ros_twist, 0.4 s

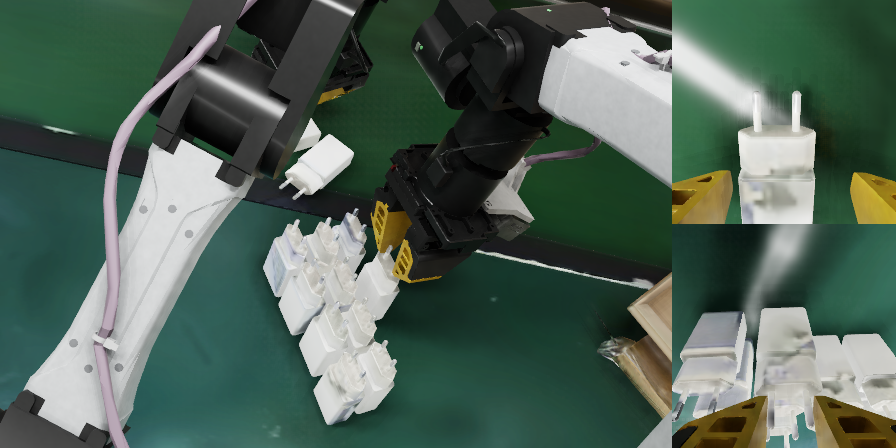R 253 -39 102, -14 15 -98, -88 -47 6, 21. L 474 59 28, 12 7 -99, 59 -81 2, 58. Camera -173 159 704, 58 -18 -79, 6 -96 27

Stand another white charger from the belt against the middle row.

right_twist: {linear: {x: 0.000, y: 0.002, z: -0.005}, angular: {x: 0.00, y: 0.00, z: 0.00}}
right_gripper: {position: 0.000}
left_twist: {linear: {x: 0.002, y: -0.002, z: 0.002}, angular: {x: -0.01, y: -0.01, z: 0.00}}
left_gripper: {position: 0.058}
